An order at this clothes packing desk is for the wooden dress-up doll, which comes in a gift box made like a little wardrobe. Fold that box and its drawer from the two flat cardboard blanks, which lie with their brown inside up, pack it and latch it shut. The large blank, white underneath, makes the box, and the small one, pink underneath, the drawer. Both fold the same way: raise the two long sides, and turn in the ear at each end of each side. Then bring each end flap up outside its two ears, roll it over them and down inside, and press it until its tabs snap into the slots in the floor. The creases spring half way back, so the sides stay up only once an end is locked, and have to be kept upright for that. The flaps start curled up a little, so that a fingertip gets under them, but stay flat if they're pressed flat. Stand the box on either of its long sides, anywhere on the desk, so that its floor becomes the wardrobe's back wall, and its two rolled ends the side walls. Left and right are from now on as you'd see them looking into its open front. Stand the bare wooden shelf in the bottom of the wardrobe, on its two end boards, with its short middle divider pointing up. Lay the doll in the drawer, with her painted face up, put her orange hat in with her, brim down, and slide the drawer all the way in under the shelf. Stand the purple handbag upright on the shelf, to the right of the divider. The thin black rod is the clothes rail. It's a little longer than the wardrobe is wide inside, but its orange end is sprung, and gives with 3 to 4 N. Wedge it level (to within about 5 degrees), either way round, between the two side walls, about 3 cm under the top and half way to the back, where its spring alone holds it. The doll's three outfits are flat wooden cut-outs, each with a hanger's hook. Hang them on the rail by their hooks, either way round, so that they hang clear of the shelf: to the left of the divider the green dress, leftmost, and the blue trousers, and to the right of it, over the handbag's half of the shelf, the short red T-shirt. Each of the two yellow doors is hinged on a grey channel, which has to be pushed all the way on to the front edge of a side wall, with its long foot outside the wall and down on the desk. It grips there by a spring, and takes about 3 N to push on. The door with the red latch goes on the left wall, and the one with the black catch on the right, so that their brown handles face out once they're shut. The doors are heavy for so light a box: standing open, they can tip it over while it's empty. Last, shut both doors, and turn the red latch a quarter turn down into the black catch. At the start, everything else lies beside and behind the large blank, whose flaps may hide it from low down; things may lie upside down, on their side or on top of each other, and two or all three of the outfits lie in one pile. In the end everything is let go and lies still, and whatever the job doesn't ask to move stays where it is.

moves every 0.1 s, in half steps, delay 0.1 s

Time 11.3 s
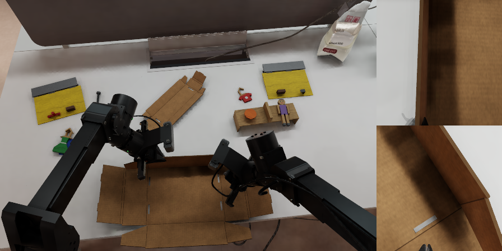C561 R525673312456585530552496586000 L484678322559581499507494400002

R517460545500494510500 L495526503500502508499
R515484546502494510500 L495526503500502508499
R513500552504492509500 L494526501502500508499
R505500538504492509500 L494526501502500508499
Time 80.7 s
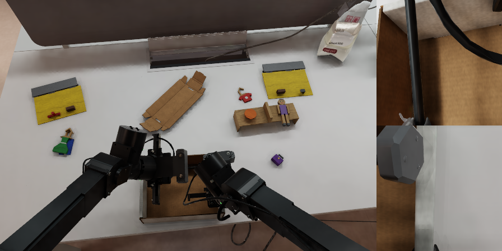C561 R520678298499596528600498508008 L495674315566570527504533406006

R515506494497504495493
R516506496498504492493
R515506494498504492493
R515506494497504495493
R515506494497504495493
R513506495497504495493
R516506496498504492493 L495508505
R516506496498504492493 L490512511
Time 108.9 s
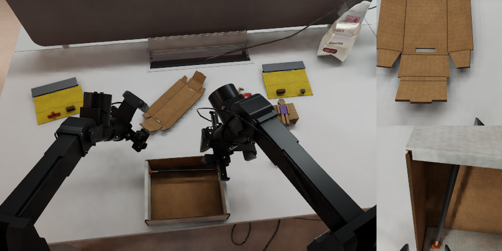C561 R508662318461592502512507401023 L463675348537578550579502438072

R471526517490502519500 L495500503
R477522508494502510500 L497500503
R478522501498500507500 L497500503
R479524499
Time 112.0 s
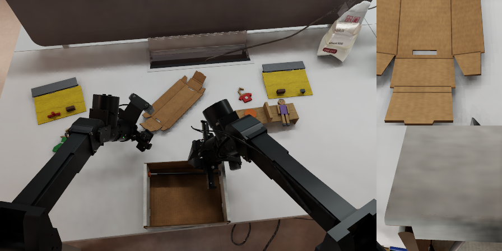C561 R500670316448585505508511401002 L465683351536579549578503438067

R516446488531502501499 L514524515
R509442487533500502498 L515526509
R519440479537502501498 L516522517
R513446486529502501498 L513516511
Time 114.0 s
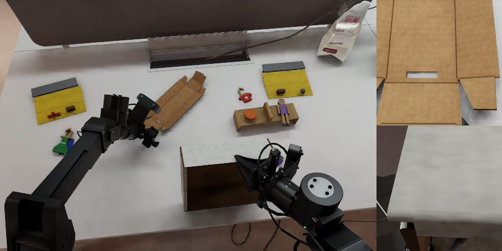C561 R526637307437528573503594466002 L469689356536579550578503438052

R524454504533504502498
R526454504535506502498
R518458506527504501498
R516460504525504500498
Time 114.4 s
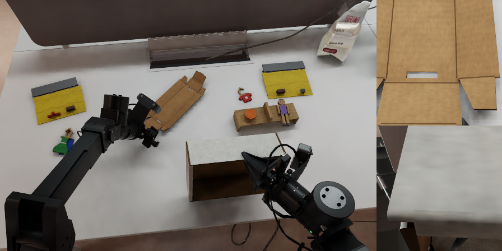C561 R529634307438517577503598480002 L469689356536579550578503438052

R517462504523504501498
R519462501523506502498
R517462502525506502498
R519462503525506500498
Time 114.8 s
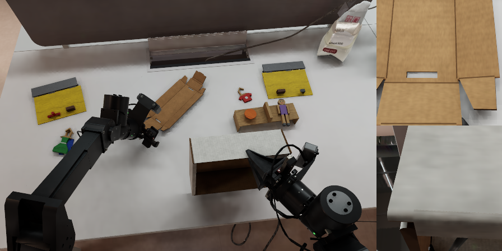C561 R531631307439511578503599488002 L469689356536579550578503438052

R519462503523506501499
R513468503517504502498
R509472502513504501498
R507476502511504501498
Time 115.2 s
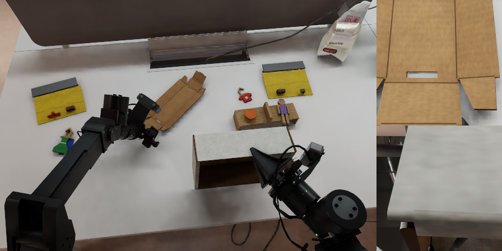C561 R533629307439506579503600495002 L469689356536579550578503438052

R507478502509504502498
R507478502509504502498
R507478502509504502498
R507482502508504500498
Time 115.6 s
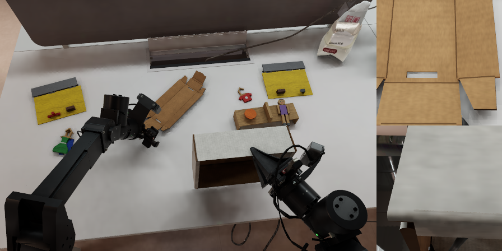C561 R533628307439504579502600497002 L469689356536579550578503438052

R507488502
R504494501
hold
hold
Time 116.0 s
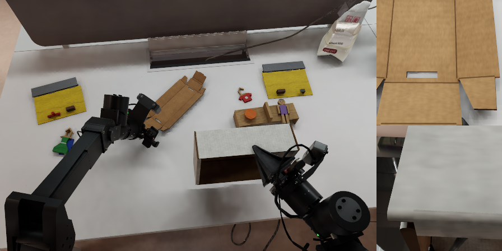C561 R534627308440502580502600499002 L469689356536579550578503438052

hold
hold
L495500470500512500490
L491500440500522502490
L491502432499524502490
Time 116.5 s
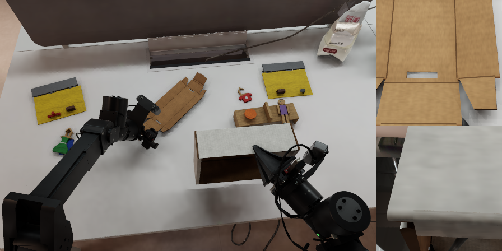C561 R534627308441502580503600500002 L469689355537578550577503437052

L491500432500526502490
L491500424500528502490
L491498432500526502490
L491498432500528502490
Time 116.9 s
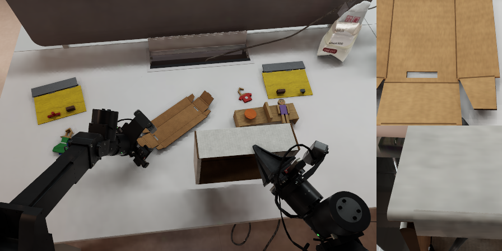C561 R534627308441502580503600500002 L468689341545579543567503425052

L493498423500530502490
L493498430499526502490
R479508522 L496498435500526500490
R459514543 L498498433500528500490
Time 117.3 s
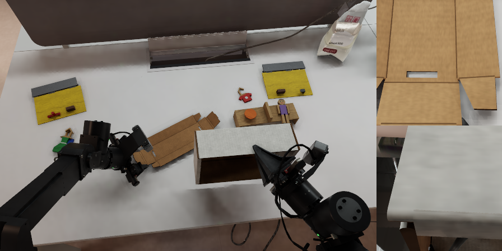C561 R534627308441502580503600500002 L467689328550579535554503416052

R449518552 L496496427500528500490
R449514552 L498496426500528500490
R447514552 L498496426500530500490
R447514552500500502498 L500496426500530500490
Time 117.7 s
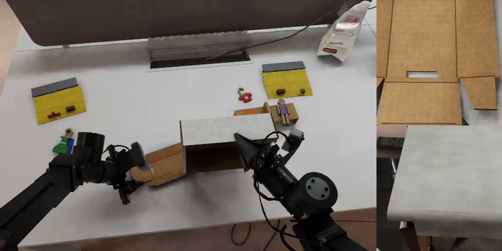C561 R524631318441503580503600499002 L466689314556579525537503407052

R448516554 L500496426500530500490
R448516554 L500496426500530498490
R447516552 L501494428500530498490
R449518550 L503496454501518498490
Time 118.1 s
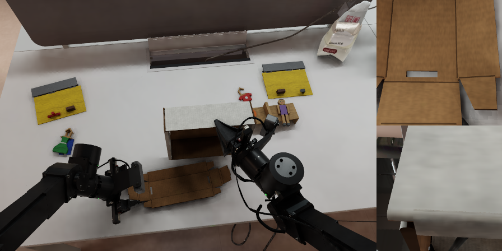C561 R514634328441502580503600499002 L466689301559580514520502402052

R447518552500500502498 L503500479501508498490
R447518552 L503502495
R447518550
R451518545
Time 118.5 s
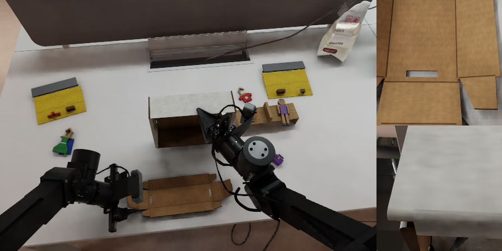C561 R504638339441501580502600500002 L466689297560579511515502401052

R460520539
R466518531
R478512520
R483516513
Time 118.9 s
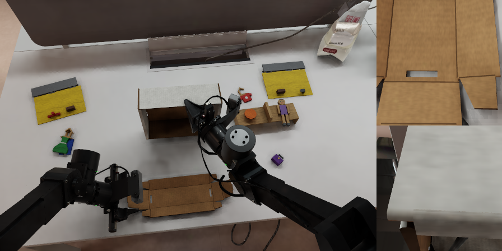C561 R497641346441501581502600500002 L466689297561579511514503401052

R486520510
R486522510
R487516507
R491512504
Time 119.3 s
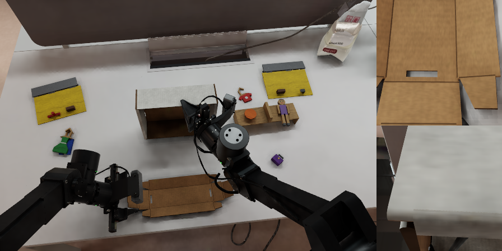C561 R495644348441502581503600499002 L466689297561579511514503401052

R494512501
R496514499
R496514499
R498510499
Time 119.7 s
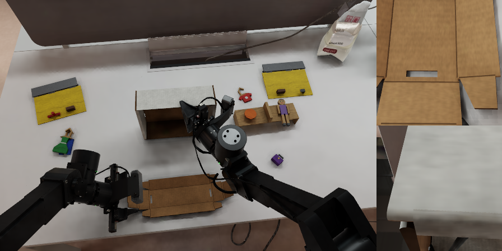C561 R495646349441502581503600499002 L466689297561579511514503401052

R498506499
R498504499500500502523
R498504499500500502523
R498504499500498500515
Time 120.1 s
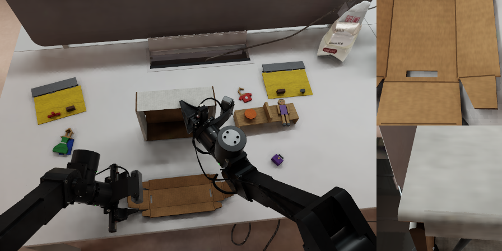C561 R495646349441501581502600501015 L466689297561579511514503401052

R497508497
R495510497
R498510499
R498508499
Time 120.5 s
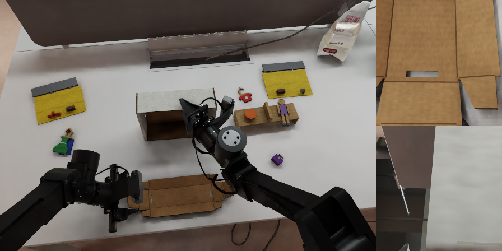C561 R495646349441500581502600501023 L466689297561579511514503401052

R498504499
hold
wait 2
R514502482
R526502465
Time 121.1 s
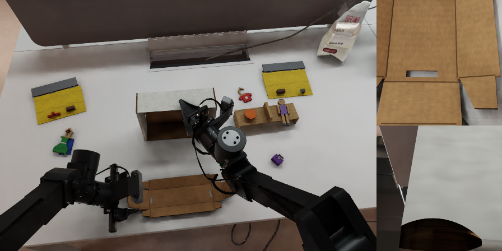C561 R494647349440501580502600500023 L466689297561579511514503401052

R535492456
R539480457505502503500
R528484456500496490514
R515484453496490476514
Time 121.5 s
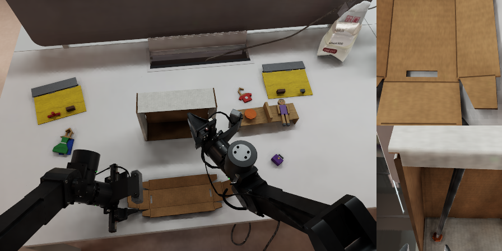C561 R500650339440505580504600497026 L466689297561579511514503401052

R510494450494486467508
R510508450491484463500
R507514463493488471514
R506510474495490479514
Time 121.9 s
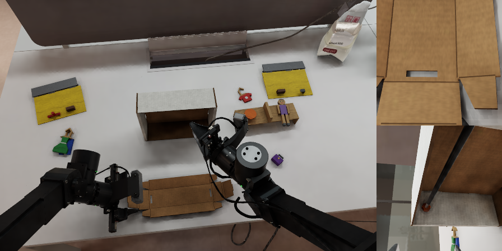C561 R502648330435520573523597494040 L466689297561579511514503401052

R508514467494488477508
R509516454493482471500
R512522448490478467514
R513528445489478466514
